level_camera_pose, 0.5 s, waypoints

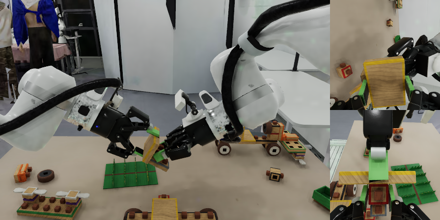R -17 361 607, -87 50 0, 0 0 100, 32. L -36 335 607, 87 49 2, 49 -87 0, 64. Camera 528, 0 36 93, 100 0 0
R496590402413550500500500600032 L491584402587549502549413500064

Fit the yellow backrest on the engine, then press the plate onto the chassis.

R495590402413550500500500600000 L494586402587549502549413500023
